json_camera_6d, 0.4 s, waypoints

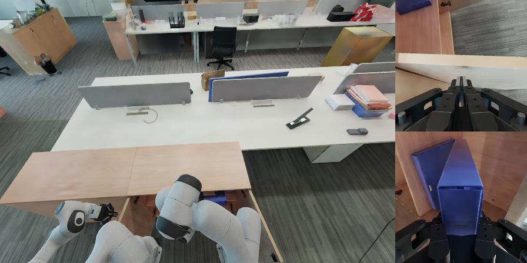R 39 509 1150, 39 -24 89, -8 -97 -23, 35. L -552 556 1056, 50 48 72, -7 85 -52, 1. Camera 1558, -2 -62 -78
{"right": {"position": [0.039, 0.509, 1.150], "rotation": [-0.918, -0.014, 0.397, -0.084, -0.970, -0.228], "gripper": 0.035}, "left": {"position": [-0.552, 0.556, 1.056], "rotation": [0.865, -0.206, -0.458, -0.070, 0.853, -0.517], "gripper": 0.001}}

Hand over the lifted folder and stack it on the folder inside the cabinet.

{"right": {"position": [0.070, 0.521, 1.224], "rotation": [-0.918, -0.075, 0.390, -0.062, -0.943, -0.326], "gripper": 0.000}, "left": {"position": [-0.568, 0.576, 1.058], "rotation": [0.901, -0.230, -0.368, -0.026, 0.818, -0.575], "gripper": 0.000}}
